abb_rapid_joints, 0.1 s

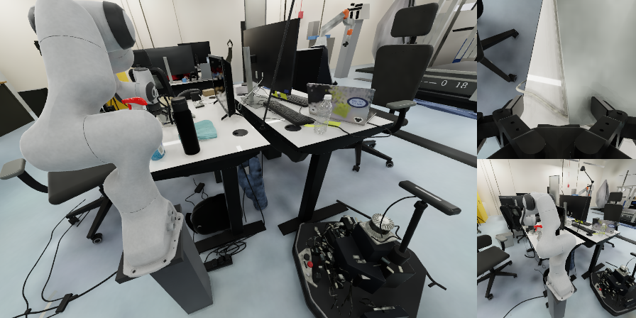R joints 1 34 -1 -104 11 157 -63, 732 8 42, 34 7 -94, 17 -99 -2, 85. Camera -409 -209 413, 79 -20 -57, -30 -95 -8
MoveAbsJ [0.9,33.8,-0.6,-103.7,10.7,156.7,-63.1], vmax, fine, tool0;
g_MoveTo 84.6;

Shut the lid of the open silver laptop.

MoveAbsJ [2.1,36.7,-1.4,-101.1,9.9,157.4,-61.8], vmax, fine, tool0;
